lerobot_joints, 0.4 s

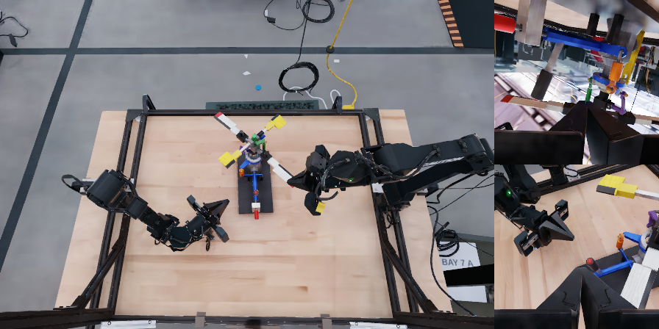R joints 10 69 69 -37 15 25, -24 -103 285, 11 80 -59, 94 -27 -19, 0. L joints -30 116 32 73 -73 159, -27 85 103, 68 -73 -6, 72 68 -17, 0. Camera -300 -2 1023, 40 2 -92, 1 -100 -2
{"right_j1.pos": 10.3, "right_j2.pos": 68.9, "right_j3.pos": 68.5, "right_j4.pos": -37.4, "right_j5.pos": 14.6, "right_j6.pos": 24.8, "right_grip.pos": 0, "left_j1.pos": -30.1, "left_j2.pos": 116.3, "left_j3.pos": 31.8, "left_j4.pos": 73.0, "left_j5.pos": -72.8, "left_j6.pos": 159.2, "left_grip.pos": 0}

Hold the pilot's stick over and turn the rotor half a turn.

{"right_j1.pos": 11.7, "right_j2.pos": 68.0, "right_j3.pos": 67.7, "right_j4.pos": -37.7, "right_j5.pos": 15.9, "right_j6.pos": 25.4, "right_grip.pos": 0, "left_j1.pos": -30.1, "left_j2.pos": 116.4, "left_j3.pos": 31.8, "left_j4.pos": 73.0, "left_j5.pos": -72.8, "left_j6.pos": 159.2, "left_grip.pos": 0}
